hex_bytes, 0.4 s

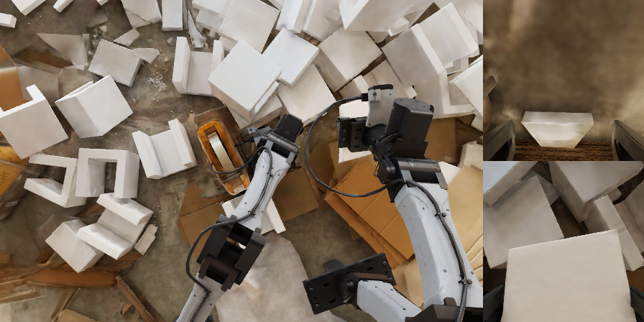R 261 757 153, -11 82 56, 99 5 12, 83. L 80 976 61, 1 100 -9, 93 2 37, 71. Camera 970, 0 100 8, 100 0 0

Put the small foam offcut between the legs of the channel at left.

80080080080080080091B7FF8027F68067F780746E
